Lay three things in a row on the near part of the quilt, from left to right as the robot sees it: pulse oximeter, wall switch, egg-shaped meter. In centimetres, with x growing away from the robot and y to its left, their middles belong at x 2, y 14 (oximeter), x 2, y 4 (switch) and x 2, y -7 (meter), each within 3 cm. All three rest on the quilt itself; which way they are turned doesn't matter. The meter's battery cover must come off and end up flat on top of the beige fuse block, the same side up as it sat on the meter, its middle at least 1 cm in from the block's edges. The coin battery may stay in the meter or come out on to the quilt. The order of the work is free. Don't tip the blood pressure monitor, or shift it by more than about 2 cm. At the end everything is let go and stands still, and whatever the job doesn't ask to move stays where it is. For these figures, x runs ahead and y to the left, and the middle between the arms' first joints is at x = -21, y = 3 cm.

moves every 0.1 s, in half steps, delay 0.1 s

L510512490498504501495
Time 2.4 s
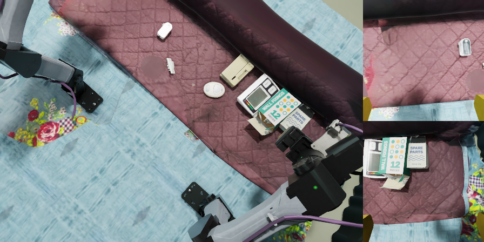C581 R577687266530590533574500433093 L445687384530590533574500433094

L520524480498508504495
L538548461496514508495
L553558448496518508500
L562568436499522508500
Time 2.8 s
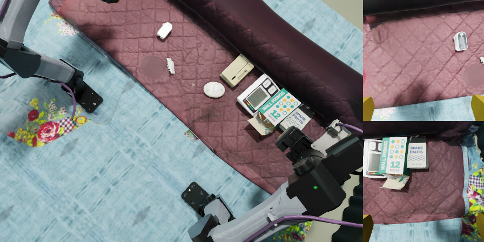C581 R577687266530590533574500433093 L450694380528592526569500427087

L568570434500522507500
L574574432500522507500
L578576434500522507500
L579580436500520507500
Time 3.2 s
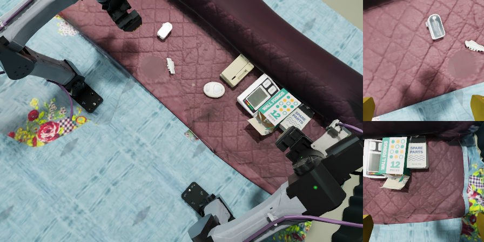C581 R577687266530590533574500433093 L462708366525595516554500416087

L582588439497520510500
L584596439497520512500
L586598438495522514500
L578590441496520511500
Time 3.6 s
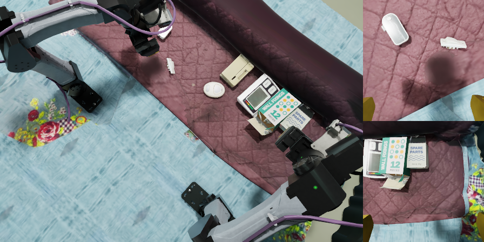C581 R577687266530590533574500433093 L475723353521597509538500408087

L574584445497518510500
L554578462498512507500
L538576477498506504500
L520566493
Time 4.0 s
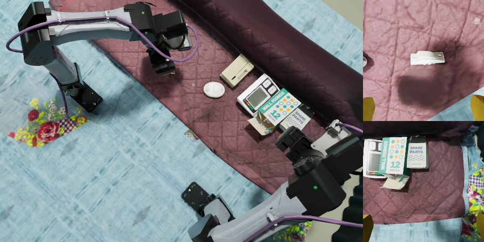C581 R577687266530590533574500433093 L486736344516599504527500404087

L512556499
L509536498
L506522498
L500512497
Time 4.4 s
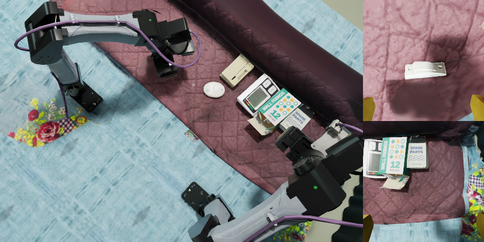C581 R577687266530590533574500433093 L488743344517598504527500404087

L496512495
L494512495
L492512496
L491512494499500506500
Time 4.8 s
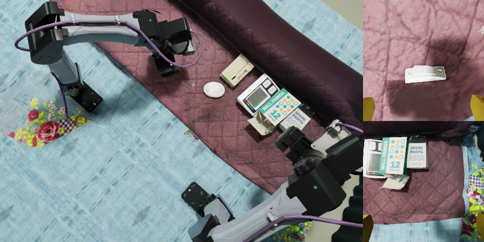C581 R577687266530590533574500433093 L489743345518598505527500404087

L491512494
L491512494499500506500
L491514494499500506500
L491512494499500506500
L492510496
L493508498
L493508498
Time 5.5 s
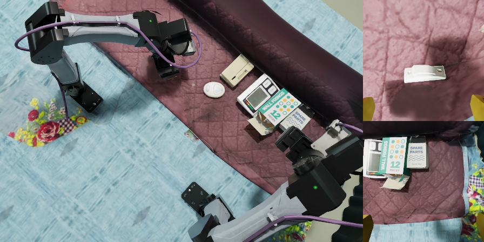C581 R577687266530590533574500433093 L489744344518598505526500404087

L493508498
L493508498
L495508496
L495508496
L495508496
L494506499
L494506499
L496504501
L496504501
L496504501
L496504501
L497522500500494503500
L498540497500490503500
L500550497500488503500
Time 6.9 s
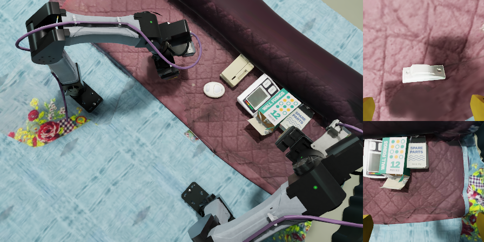C581 R577687266530590533574500433093 L488746344516599504527500404087

L507548500500490500500
L514536505502492496500
L515530506504496495500
L514522505504496495500
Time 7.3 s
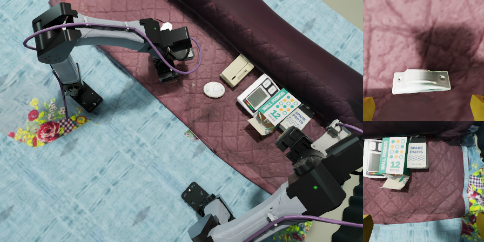C581 R577687266530590533574500433093 L488753343514599504531499405087

L512518506
L511514504
L508514504
L505514504
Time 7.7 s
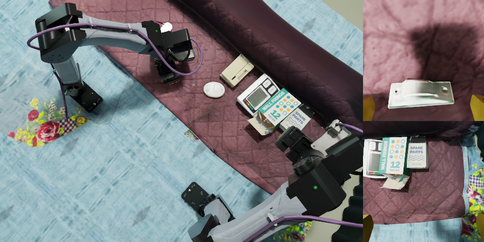C581 R577687266530590533574500433093 L489756343515599504532499405087

L504514502
L504514502
L504514502
L502514503
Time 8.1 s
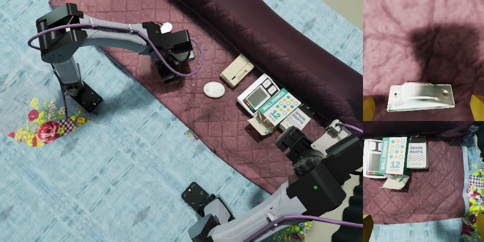C581 R577687266530590533574500433093 L489757343515599505533500406087

L504514502
L504514502
L502514503
L504512502
L504514502
L504514502500502500495
L504514502500502500495
L504512502500502500490
L503512500499500498490
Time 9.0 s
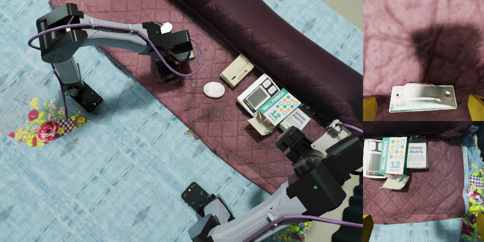C581 R577687266530590533574500433093 L489757344515599506533501406080

L503512498497502500490
L502512496497502500490
L502510496496502501490
L501510494496502501490
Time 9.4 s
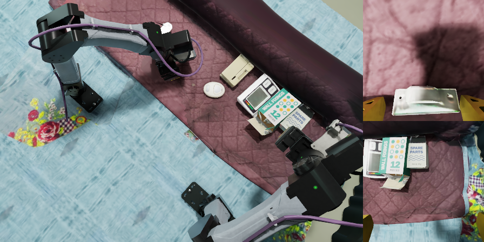C581 R577687266530590533574500433093 L490757345516598508533502406065

L500510493494502502490
L500510493494502502490
L500510493494502502490
L500510493494502502495
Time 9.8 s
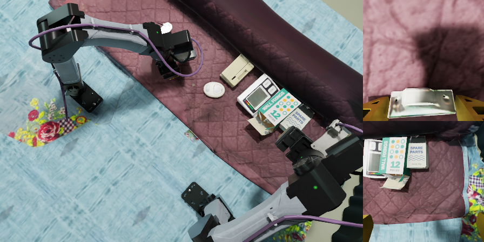C581 R577687266530590533574500433093 L490757345516598508533503406057

L500510493494502502495
L498490491494502502495
L498468491494502502505
L505444476494502502500
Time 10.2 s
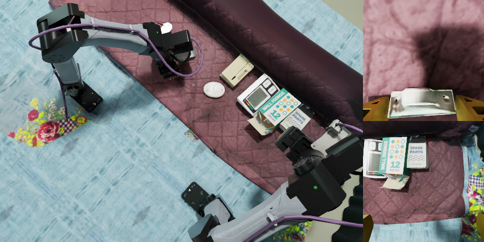C581 R577687266530590533574500433093 L490757345516598508533503406057

L514420462
L537424420
L547440385
L546460371
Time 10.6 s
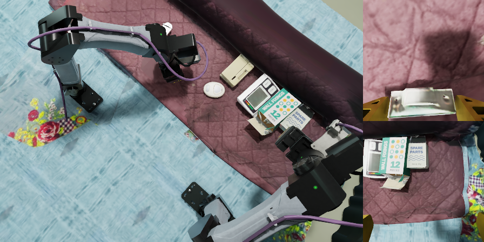C581 R577687266530590533574500433093 L494750337516598506530501405057

L542478379498492501500
L526510428501488504500
L514530469502486503500
L509532498503488500500
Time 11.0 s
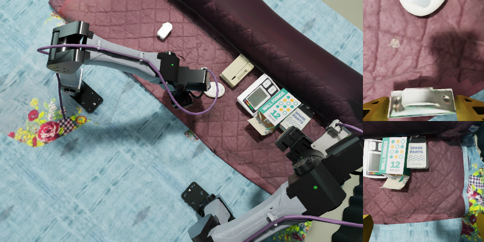C581 R577687266530590533574500433093 L500750316515599503527498404057

L510526513505490496500
L508522511505492496500
L508520511505494496500
L508516511505496496500
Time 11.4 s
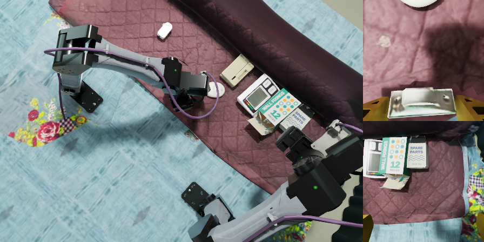C581 R577687266530590533574500433093 L500755316514599503530499405057

L507514512505496496500
L507512512505496496500
L506512511505496496500
L504508512505496496500
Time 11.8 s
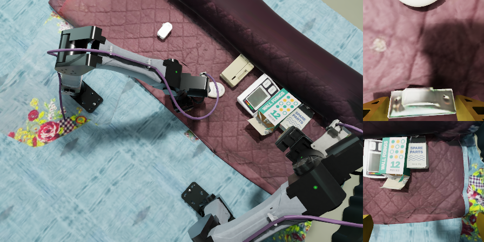C581 R577687266530590533574500433093 L501758316514599503530499405057

L504502512505496496500
L504498512505498496500
L504498512506498498500
L504498512506498498500
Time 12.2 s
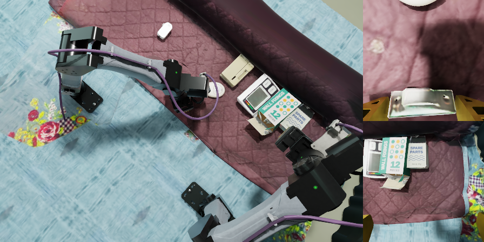C581 R577687266530590533574500433093 L501759316514599503531498405057

L504498512506498498500
L504498512506498498500
L504498512506498498500
L504498512506498498500
L503498510
L502498509
L500500507
L501500504
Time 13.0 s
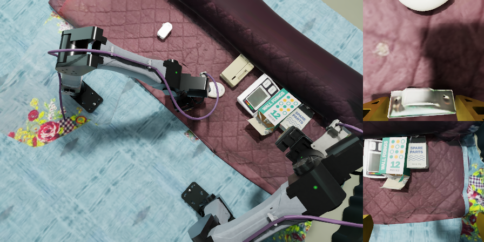C581 R577687266530590533574500433093 L501759317515599505531500405057

hold
hold
hold
R488512514500506500495 L498496501498498501519
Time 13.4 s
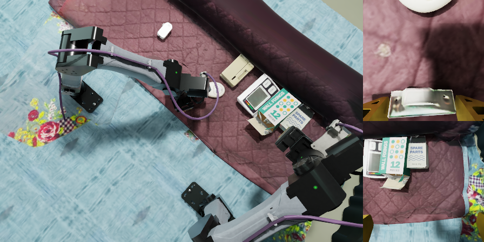C581 R577687266530590533574500433093 L501759317515599506531501405057

R476524525500512503495 L498492501498498501519
R458542547500524503490 L496472501498498501511
R449546556500536500491 L492452499
R440552567502550496495 L487418502
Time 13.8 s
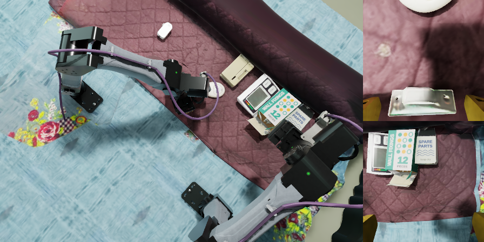C581 R571694272525592530574502433084 L501759317515599506531501405075

R440556573504560495500 L484386505499496496500
R442562579505570494500 L477376542500484490500
R445570584504574495500 L467378582503472488500
R449582588502576496500 L454402629508456487500
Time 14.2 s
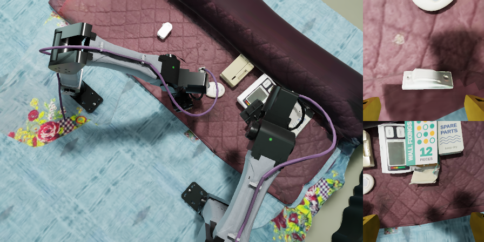C581 R555704286528593523562500422081 L499749320515599506534501406075

R446586588502576496500 L445426651509450488500
R444582585504576495500 L439442656509448488500
R440576587505574494500 L435448654510448490500
R440566593508572494500 L441450644510452487500
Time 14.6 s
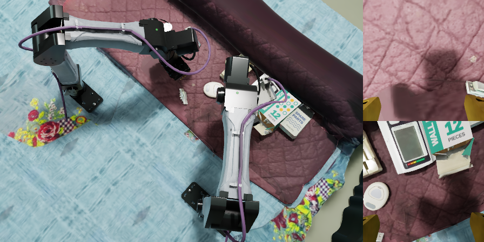C581 R542721300531595508537496407081 L493740345519597515560501420075

R438560597510568493500 L445448636510454487500
R439558588508564494500 L459468608509464488500
R441556574504560495500 L475486586509474488500
R466558541498548494500 L496502551507488490500
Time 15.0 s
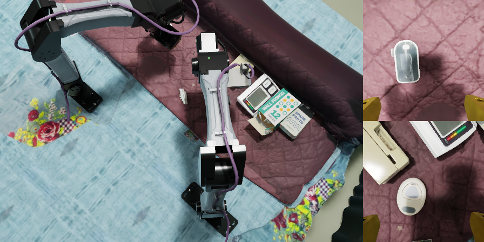C581 R529734319531595503510500400081 L484737367516596524578502438075

R486558515494538495500 L509518528506496491500
R509552488491524494500 L512514513504500492500
R515544486492516496500 L512508509502502493500
R513530488494510495500 L509498508504502495500
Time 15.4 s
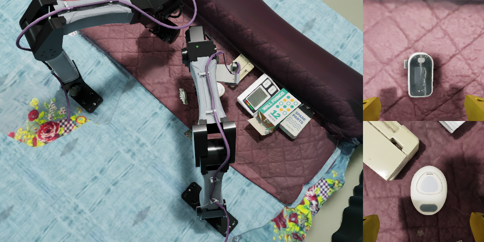C581 R525743325532595499494501400081 L484740371517595526581501441075

R515524484492506496500 L508494507
R514518482491506494500 L504494505
R514516479489506496500 L502496503
R514514479489506496500 L502496503
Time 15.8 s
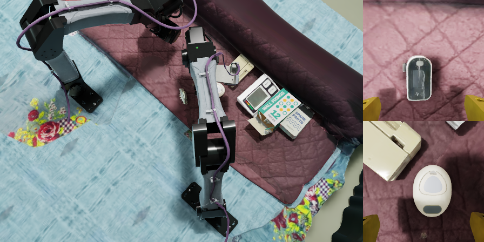C581 R525745325531595500493502400081 L485740372518595527581501441075

R514514479489504496500 L501496504
R514514479489504496500 L501496504
R514514479488504494500 L501496504
R513512478488504494500 L501496504
R513512478488504494500 L501496504
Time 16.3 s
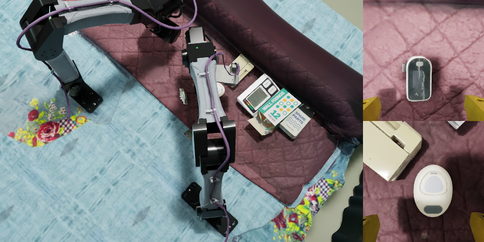C581 R525745325531595500493503400081 L485740372518595527581501441075

R513512478488504494500 L502496503
R514512479488504494500 L501496502
R513512478488504494500
R514512479488504494500
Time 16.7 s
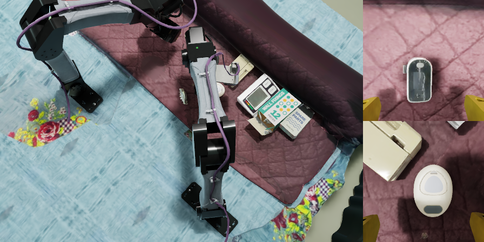C581 R525745325531595500493503400081 L485740372519594527581501441075

R514512479489504496500
R514512479488504494500
R513512478489504496500
R514512479489504496500
R514510479489504496500
R513510480489504496500
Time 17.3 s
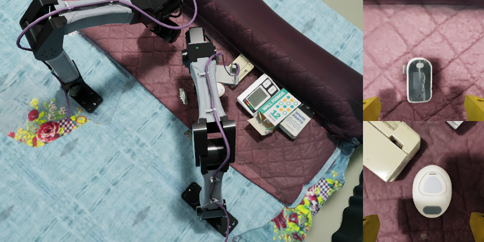C581 R525745325531595500492502400081 L485740372519594527581501441075

R513510480489504496500
R513510480489502496500
R513510480489502496500
R513510480489502496500
R513510480489502496500
R513510480489502496500 L500496500499500498495
R511508482489502496500 L500496500499500498495
R508508481489502496500 L500496500499500498490
R506502485492502496500 L502496499499500498490
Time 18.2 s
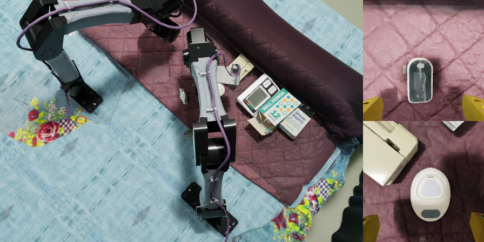C581 R526746324532595498492501400081 L485740373519594527581501441069

R506498488495502496500 L502496499499500498494
R504498489495502496500
R506498491
R506498491
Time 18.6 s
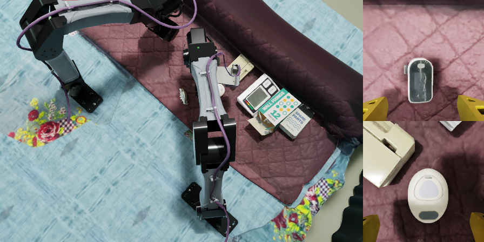C581 R526747324532595497491499400081 L485740373519594527581501441062

R506496491 L500496497
R507514492 L501514502
R507530492498506497500 L503532508499502498500
R508544494498506497500 L503550510
R510546503500506497500 L507558512499504498500
R508538511505504496500 L513556510
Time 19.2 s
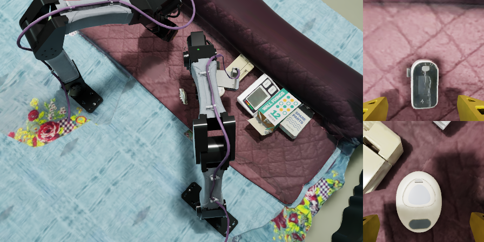C581 R527751321532594492490495401081 L484744374519594528581501441062

R511530514508504497500 L516552508
R510522513508502497500 L516546505
R510518513508502497500 L515542504
R510516513506502498500 L512536499
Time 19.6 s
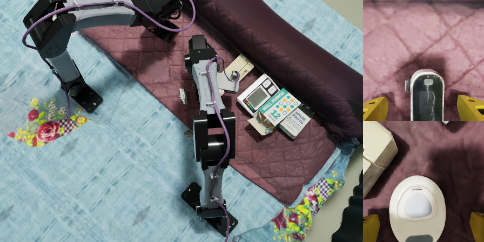C581 R528756321532594492489495401081 L485749376520594529580501441062

R508516511 L508530497494502502500
R510516510 L506524495494502502500
R509516508 L504522495494502502500
R509514508 L504522495494502502500
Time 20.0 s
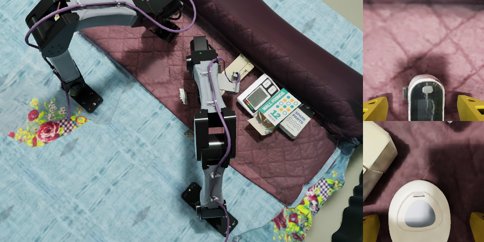C581 R528759321532594492488496401081 L485750376520593529580501440062

R507516510 L504522495494502502500
R506514508 L502522493494502502500
R506514508 L502522493494502502500
R506516508 L502522493492502503500
R506514508 L502522493492502503500
R507514510 L502522493492502503500
R507514510 L502522493492502503500
R506514508 L501522492494502505500
R506516508 L502522493495502504500
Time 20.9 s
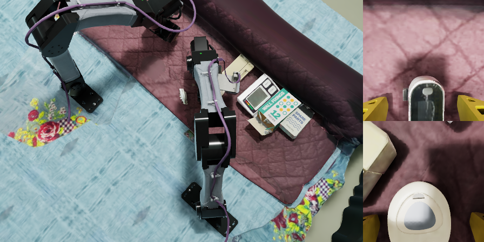C581 R529759321532594492487496401081 L486750377521593529580501440062

R506514508 L502518493
R506514508 L504512495
R506514508 L504512495
R506514508 L502512493
R506514508 L502512493
R506516508 L502512493
R506514508 L502512493
R506514508 L502512493
R506516508 L502512493
R506514508 L502510493
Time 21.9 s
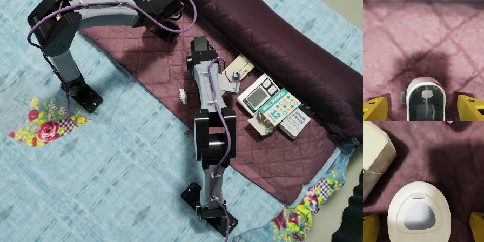C581 R529759321532594492487496401081 L486752376520594528580501440062

R506514508 L501506494
R506514508
R506514508
R506514508
R506514508503500498495
R506516508503500498495
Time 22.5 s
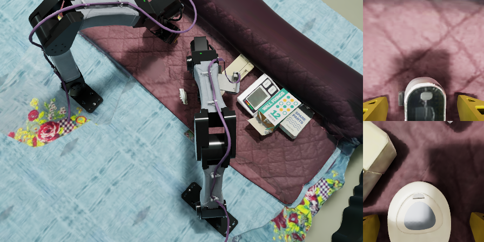C581 R529759321532594492487496401080 L486753376520594527580501440062

R508514507503498498490
R506514505500500497490
R506514501500500497490
R505512496499500498490
